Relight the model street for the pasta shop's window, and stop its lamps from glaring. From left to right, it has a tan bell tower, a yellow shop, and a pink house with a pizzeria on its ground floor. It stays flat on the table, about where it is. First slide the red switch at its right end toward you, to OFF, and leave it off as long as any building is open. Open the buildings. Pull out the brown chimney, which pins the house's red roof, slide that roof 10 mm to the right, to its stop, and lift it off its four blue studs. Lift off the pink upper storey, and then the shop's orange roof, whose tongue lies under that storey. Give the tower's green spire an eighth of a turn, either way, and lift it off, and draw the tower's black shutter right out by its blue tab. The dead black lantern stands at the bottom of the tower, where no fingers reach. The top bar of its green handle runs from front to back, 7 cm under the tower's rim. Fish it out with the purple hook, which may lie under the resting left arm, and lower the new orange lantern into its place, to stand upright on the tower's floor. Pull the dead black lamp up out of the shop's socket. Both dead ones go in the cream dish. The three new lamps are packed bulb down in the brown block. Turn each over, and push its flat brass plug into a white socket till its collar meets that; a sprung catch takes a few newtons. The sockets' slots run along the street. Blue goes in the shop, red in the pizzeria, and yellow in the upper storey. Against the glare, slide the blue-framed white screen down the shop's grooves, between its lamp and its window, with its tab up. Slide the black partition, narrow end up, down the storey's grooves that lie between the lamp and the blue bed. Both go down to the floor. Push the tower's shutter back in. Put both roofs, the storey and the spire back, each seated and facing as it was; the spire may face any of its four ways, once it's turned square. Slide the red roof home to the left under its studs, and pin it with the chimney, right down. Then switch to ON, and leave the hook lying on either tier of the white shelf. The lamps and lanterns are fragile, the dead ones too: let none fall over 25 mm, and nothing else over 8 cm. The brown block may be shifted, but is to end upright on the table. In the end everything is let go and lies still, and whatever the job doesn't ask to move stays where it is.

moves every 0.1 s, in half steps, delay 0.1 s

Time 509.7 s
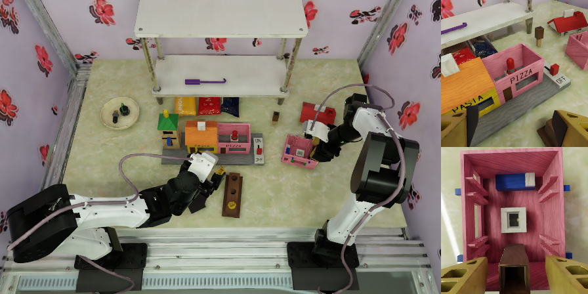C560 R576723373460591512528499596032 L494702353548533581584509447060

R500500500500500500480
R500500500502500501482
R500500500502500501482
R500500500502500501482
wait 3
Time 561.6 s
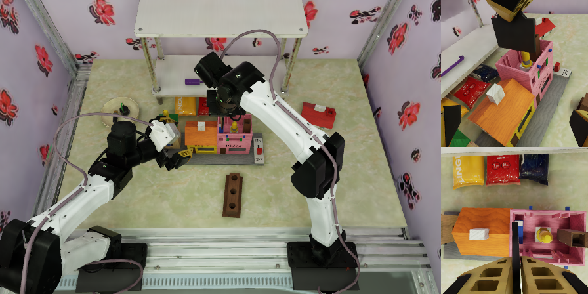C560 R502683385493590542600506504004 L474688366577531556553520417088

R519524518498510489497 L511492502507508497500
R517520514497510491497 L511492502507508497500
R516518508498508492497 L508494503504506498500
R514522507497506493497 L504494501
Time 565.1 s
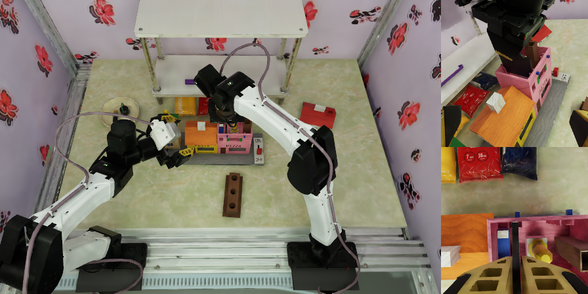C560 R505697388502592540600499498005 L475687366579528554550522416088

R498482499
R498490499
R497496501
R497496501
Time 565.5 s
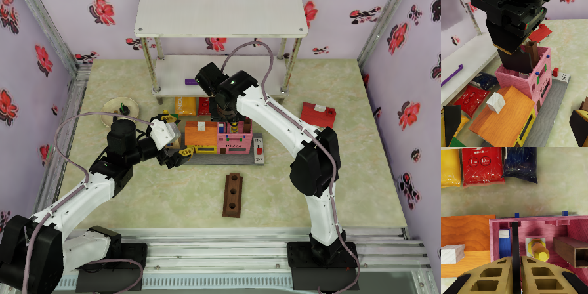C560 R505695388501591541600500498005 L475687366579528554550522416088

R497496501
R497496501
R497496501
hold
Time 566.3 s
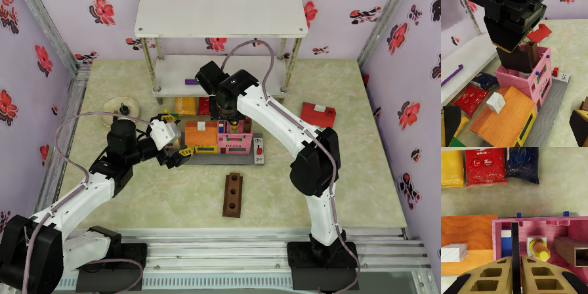C560 R504694388500591541600501498005 L475687366579528554550522416088

R500504500
R500504500
R500504500
R500504500
R500504500
R500504500
R500520500
R502536501
R502548501
R501552503
R498538503
R498524503
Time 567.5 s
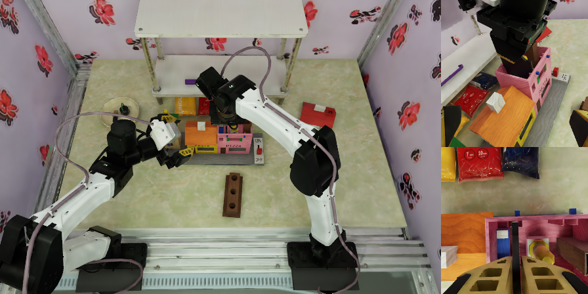C560 R505700388501592540600500498005 L475687366579528554550522416088

R498518503
R501518503
R502522501
R502522501
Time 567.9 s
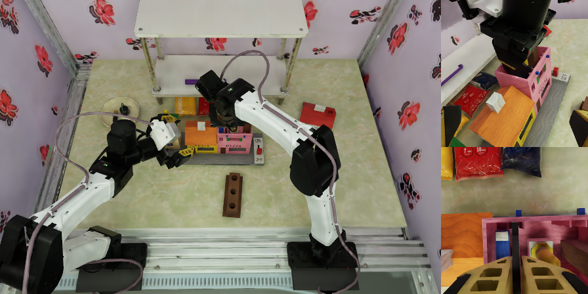C560 R505702388501592540600500498005 L475687366579528554550522416088

R501518503
R501512503
R502510501
R502510501
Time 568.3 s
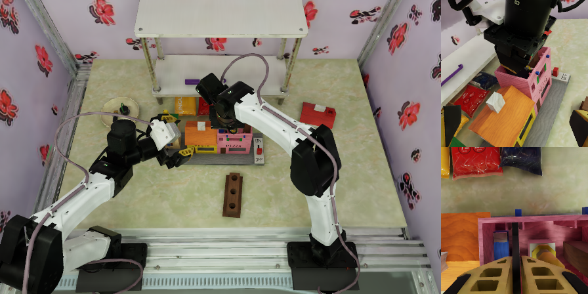C560 R505705388501592540600500498005 L475687366579528554550522416088

R502510501
R502510501
R502510501
R502508501
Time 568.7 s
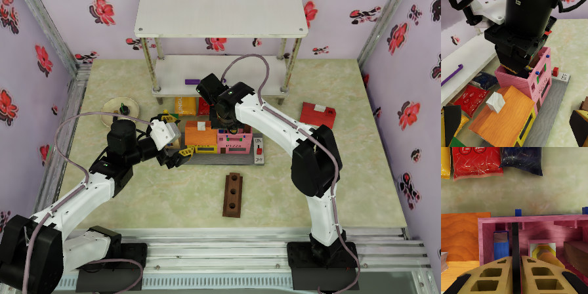C560 R505705388500591541600501498005 L475687366579528554550522416088

R502508501
R502508501
R500508500
R502508501
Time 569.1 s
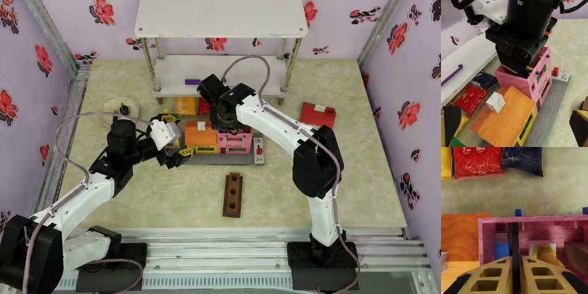C560 R505705388499591542600501498005 L475687366579528554550522416088

R500508500498498499514 L521504487498488496472
R500508500498498499510 L540506476496476492472
R503480499498498499507 L555508465493464488485
R505452496 L553496468497450483500
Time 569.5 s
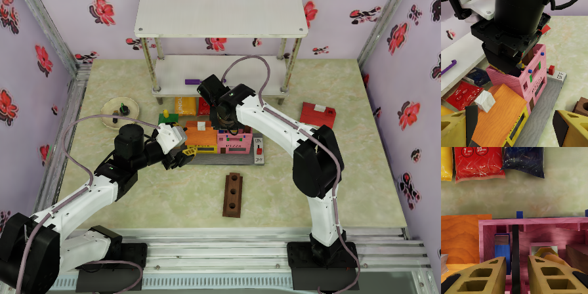C560 R505705389499591542600502499015 L479690364578531555551520417061

R517432492499484497528 L543482483501440481500
R527422489501468496528 L537478491501432477500
R537434481502454494516 L530480499501430477500
R541432479503446495500 L528488502499430477500
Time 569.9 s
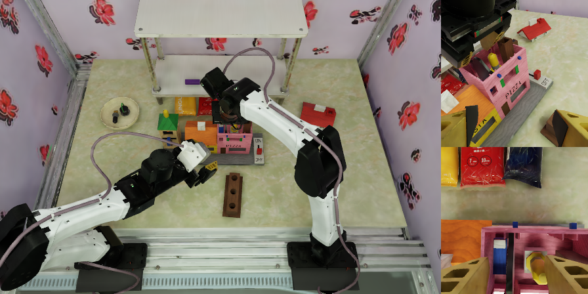C560 R506701391498590544600501503041 L492693354570533564563516424061

R548438479505440496500 L509474516503444478500
R551446489506436499500 L496450527508458474500
R558462503507444500500 L488442528510470475500
R561470513506450502500 L494448523510482478500
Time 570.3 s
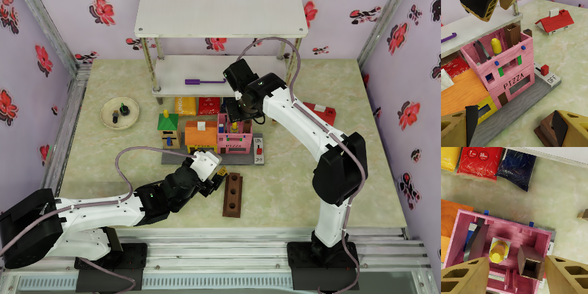C560 R518693390490590542596497529042 L496698352553535578579514440061

R559474516508454503500 L500452517508488481500
R532474510507462504500 L504454512508492481500
R533472508508464506500 L506460509507494486500
R538470511508464506500 L504472505505496489500
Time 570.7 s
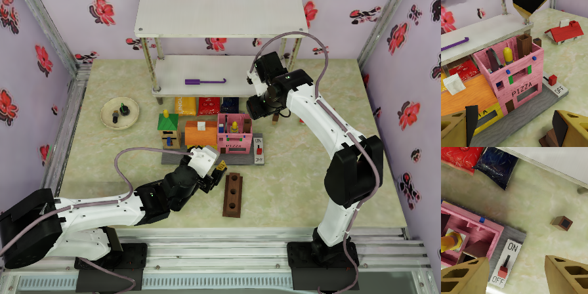C560 R531693394486590541590494543042 L495694354549530582583512445061

R552470516507462507500 L502486501503500495500
R541470514507470507500 L501494498
R539470510507466507500
R537472510507464507500
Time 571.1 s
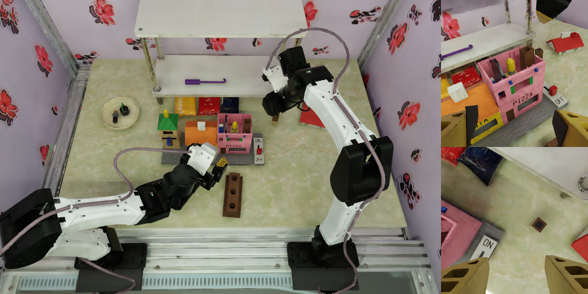C560 R542693398483590540586493551042 L495691355549526583584509447061

R547472513507460507500
R538474511505468506500
R537474513504466505500
R536480515501464506500
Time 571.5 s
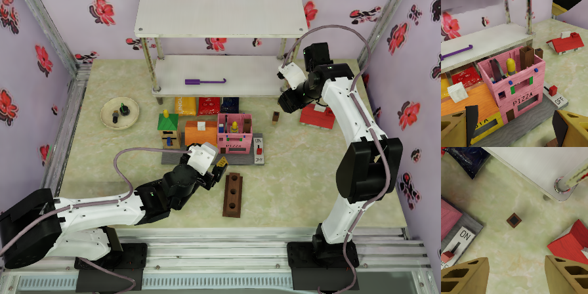C560 R555692401478588541579491561042 L495691355549526583584509447061

R546490517499462504500
R538498509497470505500 L501504498
R537502506496466507500 L501506498
R535498509496464507500 L501506498
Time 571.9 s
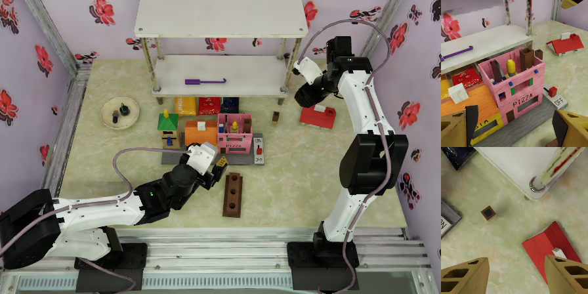C560 R565690405475588542572488568042 L495690355549526583584509447061

R545496516497460508500 L500506500
R534498506494468508500 L500506500
R528516502494466508500 L500506500
R522528503494462508500 L500506500
